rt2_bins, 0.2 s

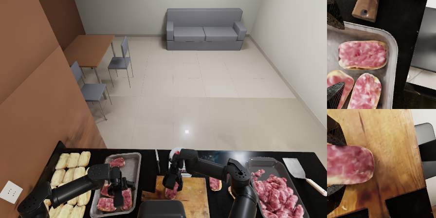R 362 -51 47, -25 7 -97, 27 96 0, 67. L 316 244 80, 0 0 -100, -25 97 0, 95. Camera -43 -23 1188, 70 3 -71, 3 -100 -1

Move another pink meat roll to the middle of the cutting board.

0 128 128 128 128 127 128 43 128 128 128 128 128 128 0
